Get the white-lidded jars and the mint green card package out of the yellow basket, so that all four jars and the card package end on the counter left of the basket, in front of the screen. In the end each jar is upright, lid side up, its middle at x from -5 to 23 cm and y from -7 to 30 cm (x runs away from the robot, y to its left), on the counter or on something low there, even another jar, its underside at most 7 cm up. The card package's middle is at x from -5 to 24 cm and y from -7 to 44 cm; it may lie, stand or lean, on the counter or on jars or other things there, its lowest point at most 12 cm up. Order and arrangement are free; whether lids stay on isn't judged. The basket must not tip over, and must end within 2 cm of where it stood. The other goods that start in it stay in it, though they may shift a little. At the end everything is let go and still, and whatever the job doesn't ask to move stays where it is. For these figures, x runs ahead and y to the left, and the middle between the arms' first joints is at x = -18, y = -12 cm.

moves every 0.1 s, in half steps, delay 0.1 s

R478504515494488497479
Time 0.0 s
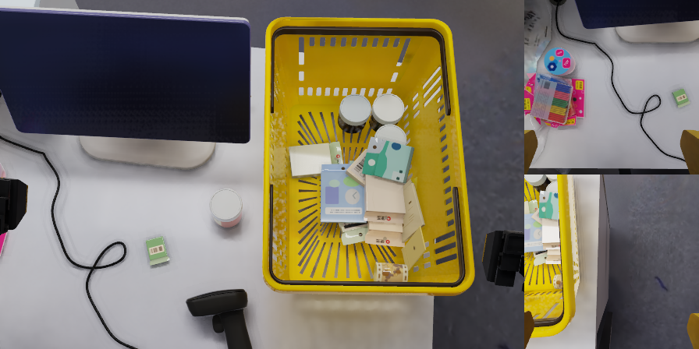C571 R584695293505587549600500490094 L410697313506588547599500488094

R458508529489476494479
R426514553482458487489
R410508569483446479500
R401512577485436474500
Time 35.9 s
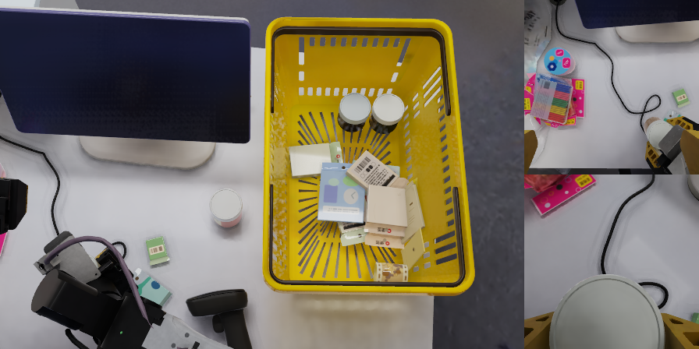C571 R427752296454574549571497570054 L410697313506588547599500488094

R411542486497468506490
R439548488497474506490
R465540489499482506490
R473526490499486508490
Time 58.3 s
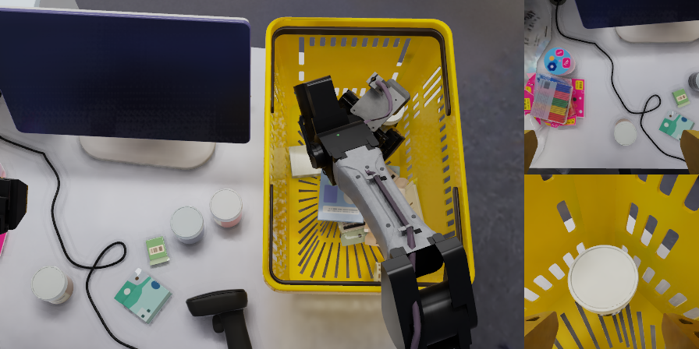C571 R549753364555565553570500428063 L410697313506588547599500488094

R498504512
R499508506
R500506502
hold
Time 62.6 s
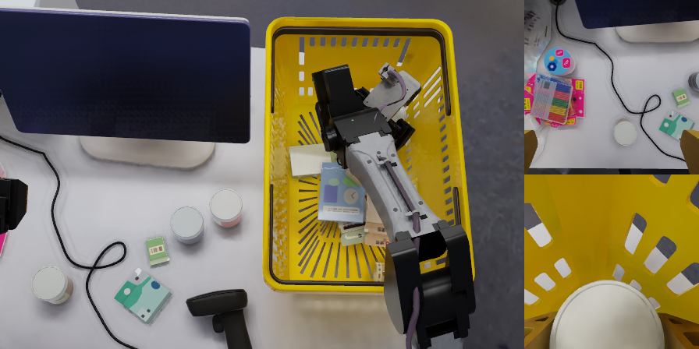C571 R556757368555568548570493429054 L410697313506588547599500488094

R499410522522502503490
R500414518520504503490
R500414518520504503490
R499414522522504501490
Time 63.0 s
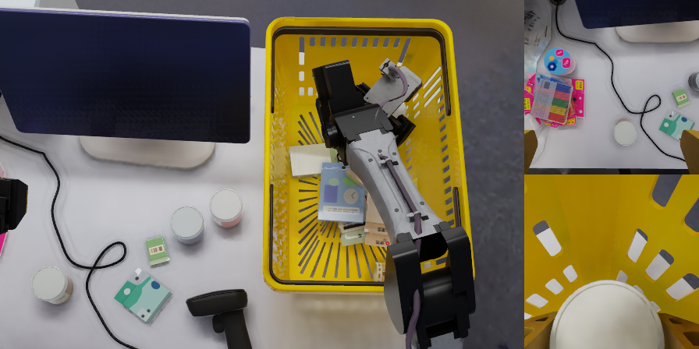C571 R555756368555568548570493429054 L410697313506588547599500488094

R499416522522504501490
R502428516518504500490
R503442508514502500490
R504456503510502499490
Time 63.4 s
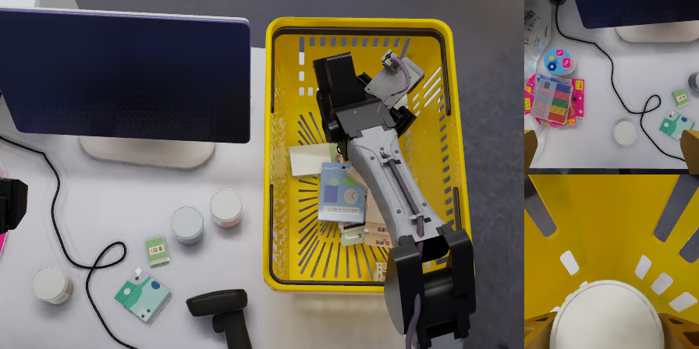C571 R555749371555566552570498428054 L410697313506588547599500488094

R502472500506502499490
R500492500
R498506500
R498510500
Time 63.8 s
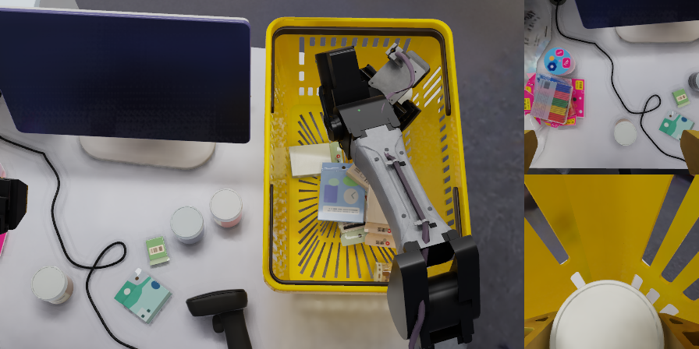C571 R556745371556564554569501428054 L410697313506588547599500488094

R498510500
R498508500
R498508500
R498508500
R498508500
R498508500
R500508500
R497482495
R493456493498496500490
R475420472502490502490
R456394452506482503490
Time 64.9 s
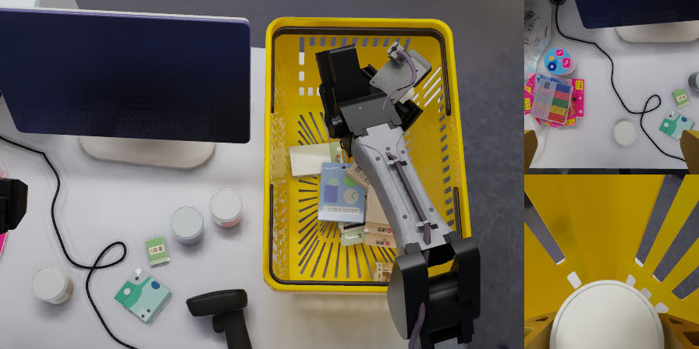C571 R556742370556565552569498428054 L410697313506588547599500488094

R433372428506474503490
R419366412504468501490
R414382406500464500490
R418404404496464497490
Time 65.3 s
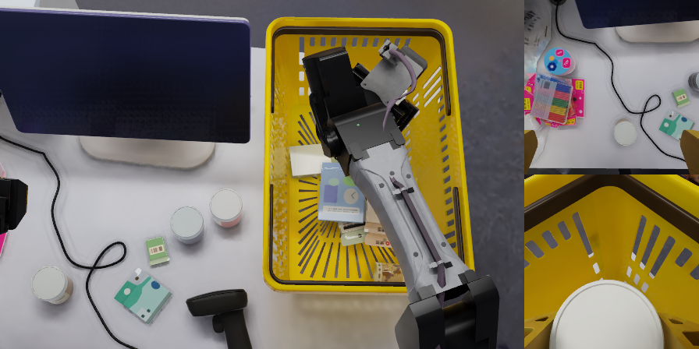C571 R545718358548562563578504437054 L410697313506588547599500488094

R418420406494464497490
R416424408494464497490
R406428406494464497490
R399428410496464497490
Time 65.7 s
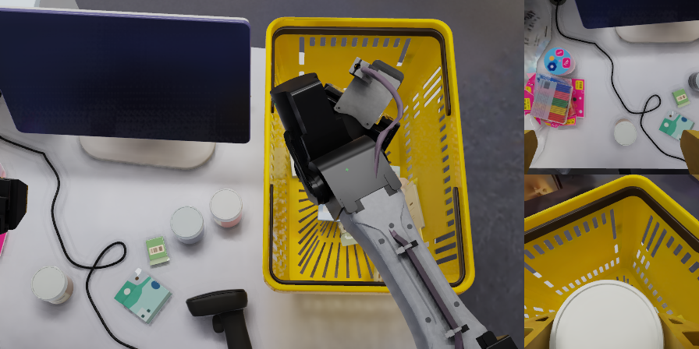C571 R532704342537562569588501452054 L410697313506588547599500488094

R386428418502462500490
R379426423506464503490
R370446432504464503490
R362466445504466503490
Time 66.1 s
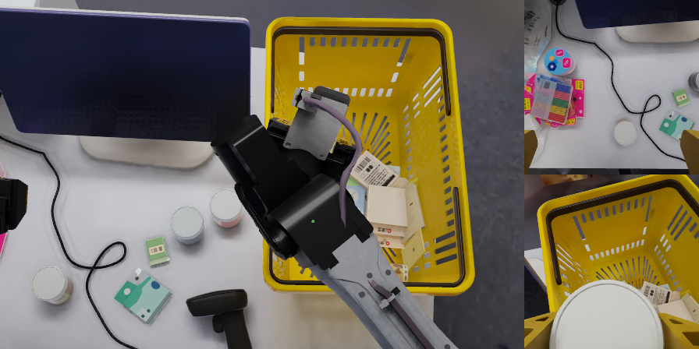C571 R512692328521562576596502471054 L410697313506588547599500488094

R355514466500468500490
R349564482495468493490
R353606496493470491490
R359616501493470491490
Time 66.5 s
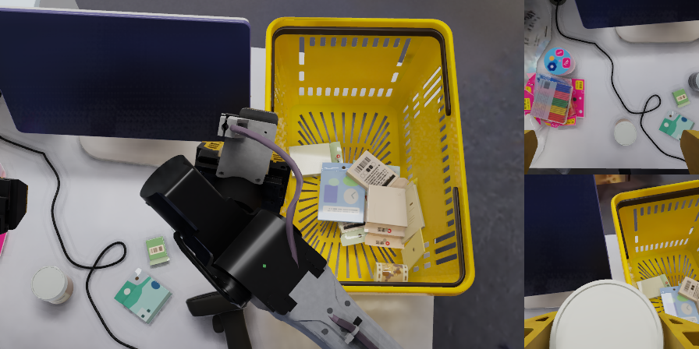C571 R488692323506559581599507488054 L410697313506588547599500488094

R375632501491470489490
R383652502490468485490
R389670503488468482490
R393678500487468480490
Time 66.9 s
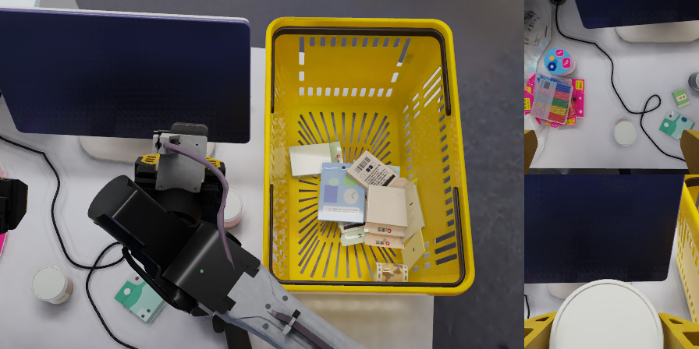C571 R469706325494557582599510501054 L410697313506588547599500488094

R395680500487468480490
R397678498487470480490
R399678498488472482490
R399674500488474484490
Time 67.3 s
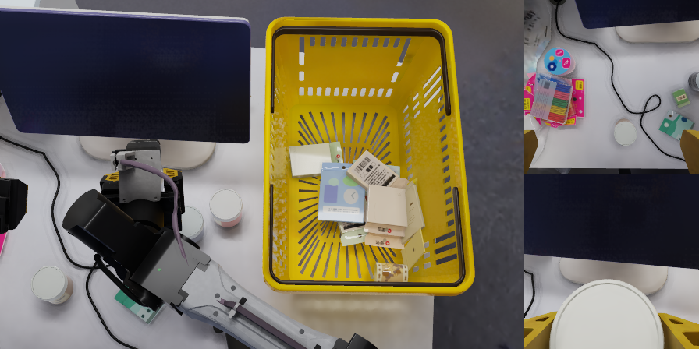C571 R454730328487559580599505512054 L410697313506588547599500488094

R407652502489476488490
R415630503493480491490
R437608500497484495490
R454600496496488497490
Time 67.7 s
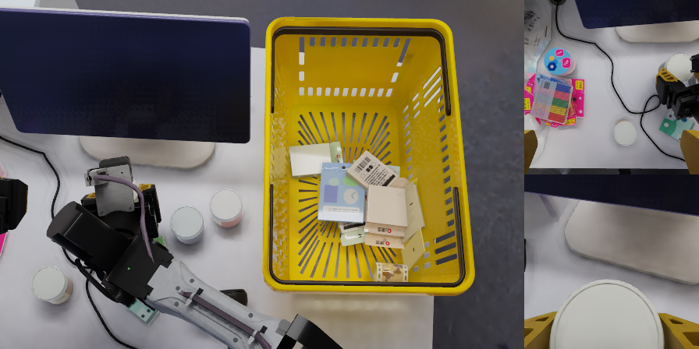C571 R442751330484562577598502519054 L410697313506588547599500488094

R473586490495490495490
R481578489495490495490
R485560488497492495490
R490552485495492493490
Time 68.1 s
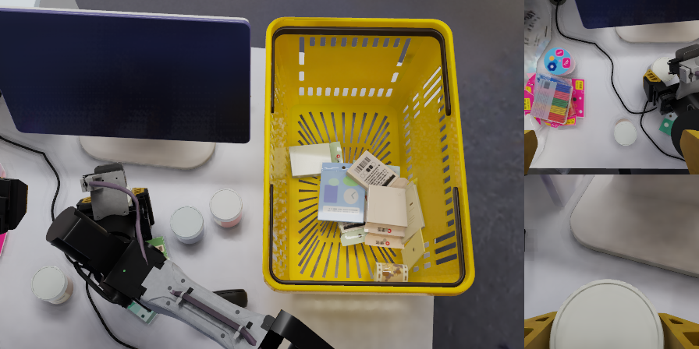C571 R439756331482561577598504520054 L410697313506588547599500488094

R496556481493492489490
R496556481493492489490
R496558481493492489490
R496558481493492489490
R496552483493494491490
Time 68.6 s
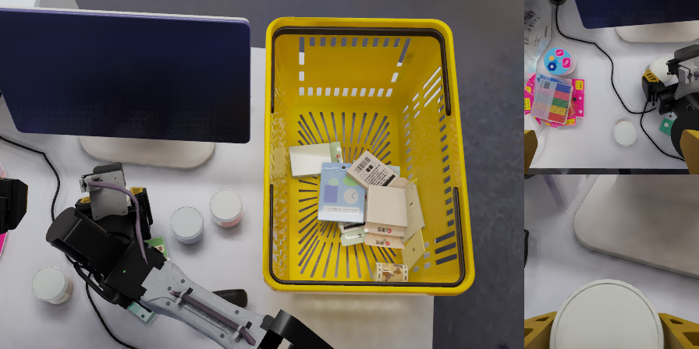C571 R439758330482561577598503521054 L410697313506588547599500488094

R498540488495494493490
R499520494
hold
hold
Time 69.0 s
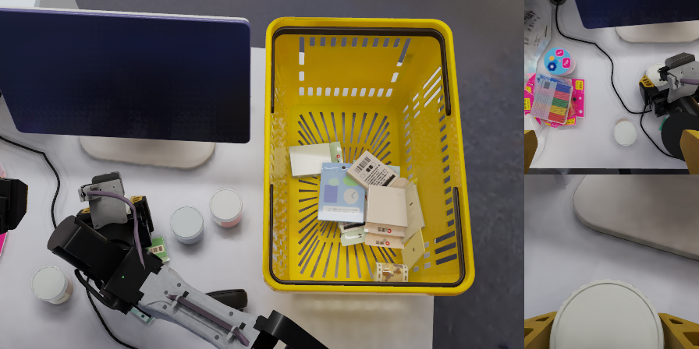C571 R438763328482563575597500524054 L410697313506588547599500488094

hold
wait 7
R502502500498500500522
R502502500498500500522
R500500500498500500518
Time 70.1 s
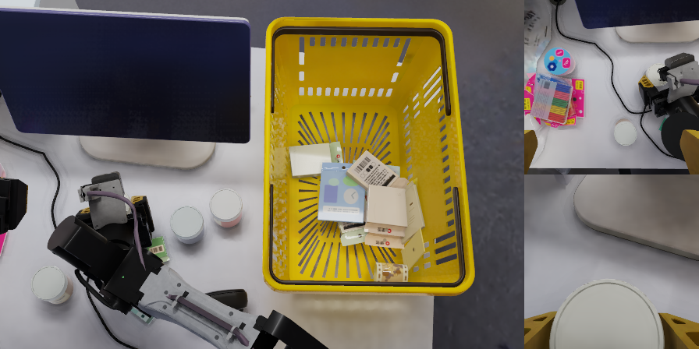C571 R438764328481564574597500525073 L410697313506588547599500488094

R500492502
R499490504
R499488506
R499462506507504507500
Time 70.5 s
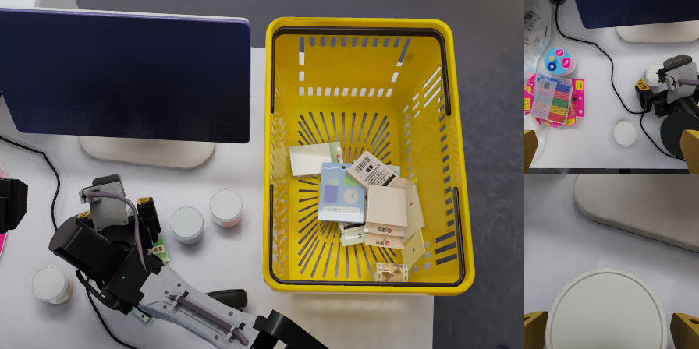C571 R439764327481565574597500525074 L410697313506588547599500488094

R499436506511504512500
R504392503511504512500
R512348498511504512500
R537316483507504511500
R555300469506504513500
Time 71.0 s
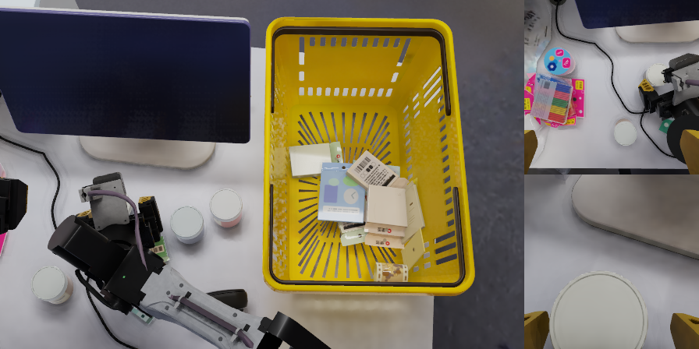C571 R441755326482566573597499525074 L410697313506588547599500488094

R575312454501506510500
R586340445497506506500
R591370442494504503500
R593388438492504501500
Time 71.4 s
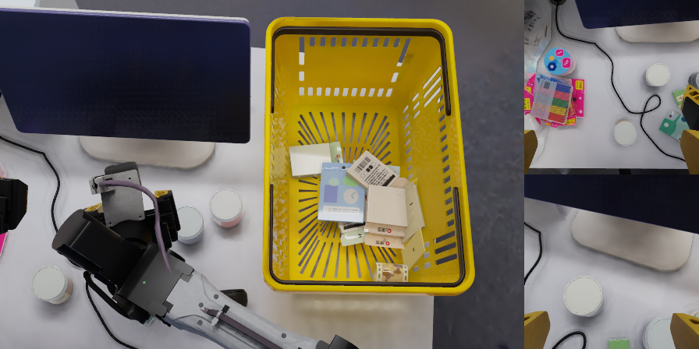C571 R455728318484567572597499522074 L410697313506588547599500488094

R596392434490502503500
R598390433491502505500
R602396431491502505500
R608406432489502505500
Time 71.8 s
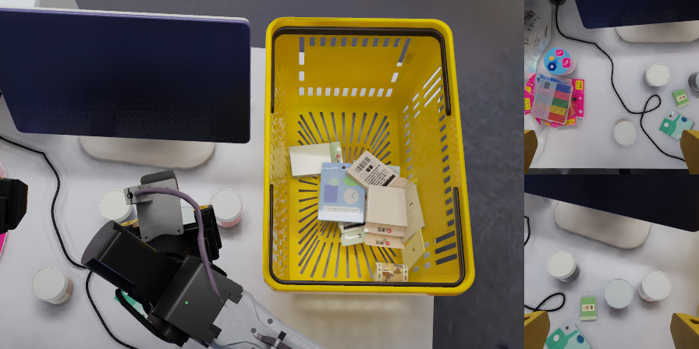C571 R472713306487573567598497522074 L410697313506588547599500488094

R614428431490500503500
R618444431487498504500
R624464434488498502500
R621478438488498502500
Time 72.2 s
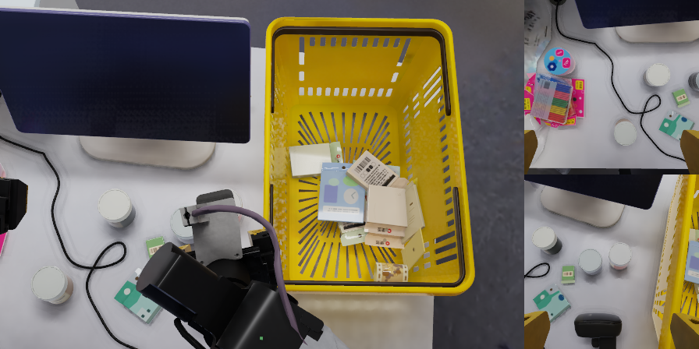C571 R492703295488577562598498522074 L410697313506588547599500488094

R607492444490496503500
R592500450490496501500
R572506459490494499500
R559508466492494499500
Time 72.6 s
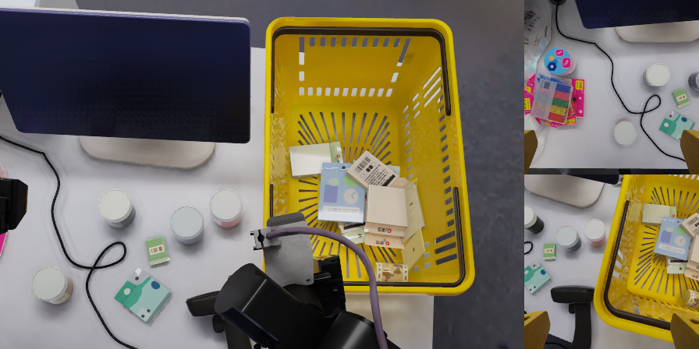C571 R508702287488581558598500521074 L410697313506588547599500488094

R535508479494494499500
R518506486496494497500
R507504493
R507504495
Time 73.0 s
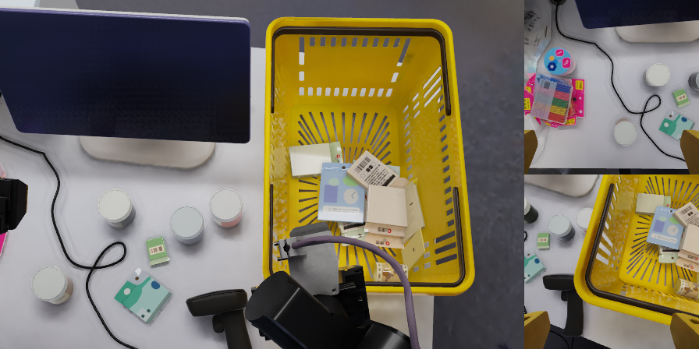C571 R512702285486582556597501523074 L410697313506588547599500488094

R507504495
R506504497
R506502497
R505500497
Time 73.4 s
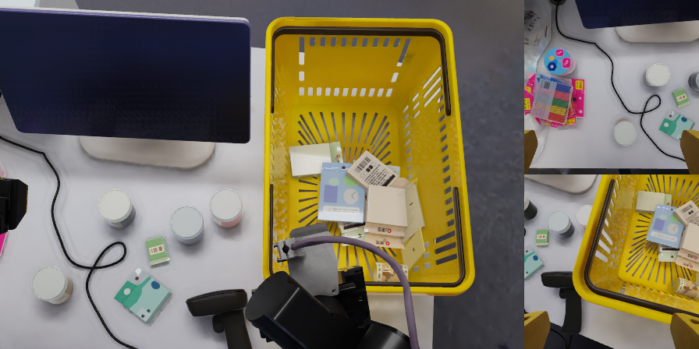C571 R512703284487582555597499524074 L410697313506588547599500488094

R502498498
hold
hold
hold
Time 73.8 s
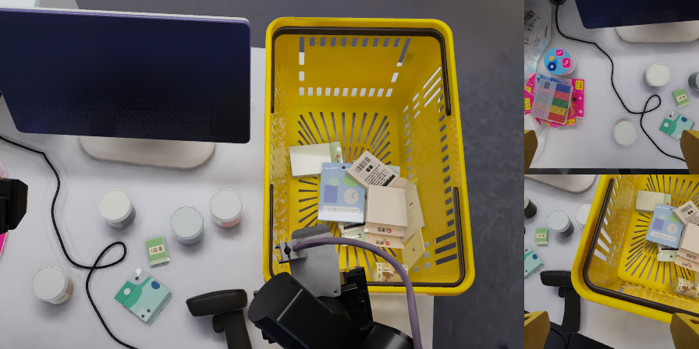C571 R513702284487582555597499524074 L410697313506588547599500488094

hold
hold
hold
hold
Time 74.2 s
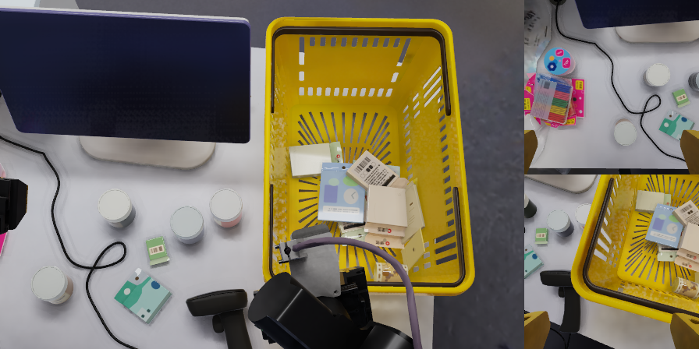C571 R513702284487582555597499524074 L410697313506588547599500488094

hold
hold
hold
hold
